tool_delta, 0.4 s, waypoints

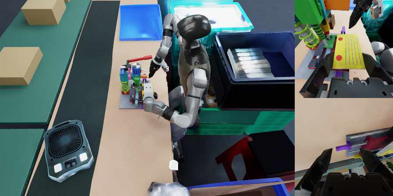R 20 887 890, -43 89 -15, -7 -20 -98, 68. L 7 868 714, -3 50 87, 100 -1 4, 68. Camera 948, 0 79 61, 100 0 0

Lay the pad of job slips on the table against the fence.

R500500500500500500501 L499493508500499501459
